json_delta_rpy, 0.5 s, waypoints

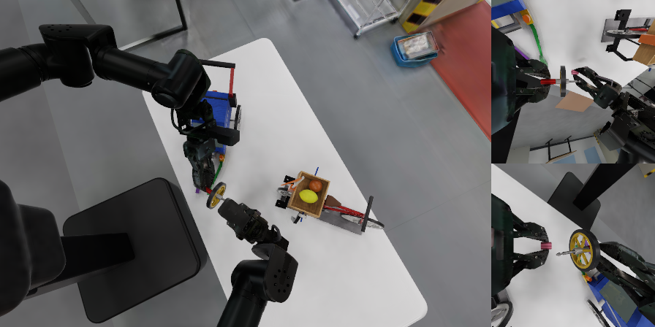R 428 -115 64, -22 43 -87, 88 48 1, 21. L 380 -8 134, -26 -68 -68, -68 -37 63, 16. Camera 449 -166 899, 10 22 -97, 91 -42 0

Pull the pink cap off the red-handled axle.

{"right": {"position": {"x": -7.2, "y": 1.4, "z": -34.3}, "rotation": {"roll": 0.2, "pitch": 0.7, "yaw": -0.6}, "grip": 0.00}, "left": {"position": {"x": -0.1, "y": -0.1, "z": 0.2}, "rotation": {"roll": -0.1, "pitch": 0.1, "yaw": 0.0}, "grip": 0.00}}
